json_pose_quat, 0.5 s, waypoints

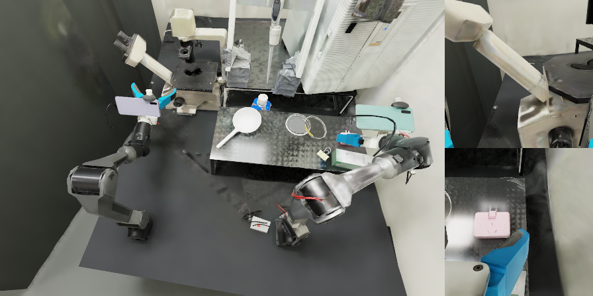R 299 -514 213, 62 -12 -78, -13 -99 6, 100. L 539 272 203, 100 2 -3, 1 -100 -10, 157. Camera -157 -34 921, 49 1 -87, 4 -100 1
{"right": {"position": [0.299, -0.514, 0.213], "rotation": [0.047, 0.941, -0.052, 0.332], "gripper": 0.100}, "left": {"position": [0.539, 0.272, 0.203], "rotation": [0.040, -0.718, 0.029, -0.694], "gripper": 0.157}}

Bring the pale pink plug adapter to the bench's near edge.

{"right": {"position": [0.329, -0.526, 0.177], "rotation": [-0.003, 0.944, -0.024, 0.329]}}
